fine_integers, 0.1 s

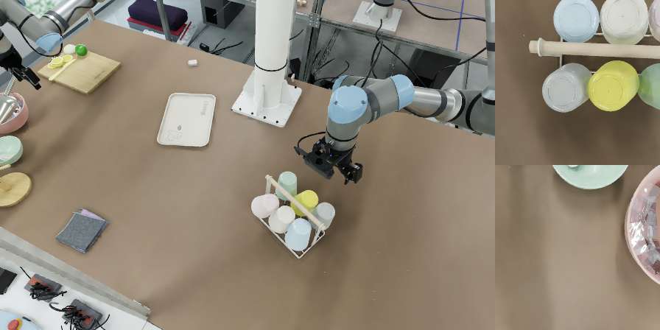R 495 -807 213, -6 -5 -100, -6 -100 6, 88. L 439 378 260, -8 12 -99, -36 -93 -8, 88. Camera 977 342 1028, -50 -23 -83, -41 91 0
49459,-80707,21318,30835,-945,-846,8820,43945,37828,25951,-29852,5521,1571,8820

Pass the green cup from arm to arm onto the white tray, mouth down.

49461,-80707,21319,30835,-944,-846,8820,43907,35377,25852,-29887,5762,1543,8820
